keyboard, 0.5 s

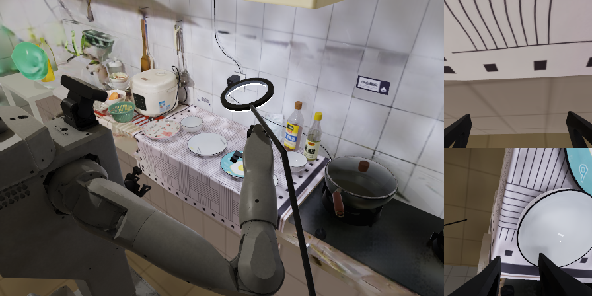R 137 730 861, 7 99 13, 42 -15 90, 35. L -417 1055 1207, 49 48 72, 76 16 -63, 89. Base. Camera 838, 0 56 83, 100 0 0

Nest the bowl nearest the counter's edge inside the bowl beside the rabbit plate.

R> d1 f21 w3 i1
